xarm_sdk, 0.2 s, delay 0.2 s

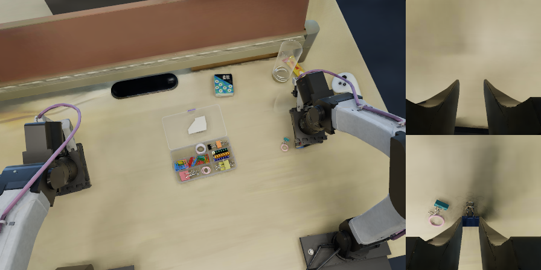R 285 -279 15, 23 -2 -97, -6 -100 1, 20. L 241 303 109, 39 4 -92, 11 -99 0, 30. Camera 3 43 868, 38 -6 -92, -16 -99 0
right.set_servo_cartesian([285.4, -279.0, 15.2, 179.6, -13.1, -3.6])
right.set_gripper_position(196)
left.set_servo_cartesian([240.5, 303.3, 109.0, -179.8, -23.1, 6.0])
left.set_gripper_position(294)

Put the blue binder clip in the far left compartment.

right.set_servo_cartesian([285.6, -278.0, 29.8, 180.1, -13.0, -3.8])
right.set_gripper_position(99)
left.set_servo_cartesian([240.4, 303.4, 108.9, -179.7, -23.0, 6.0])
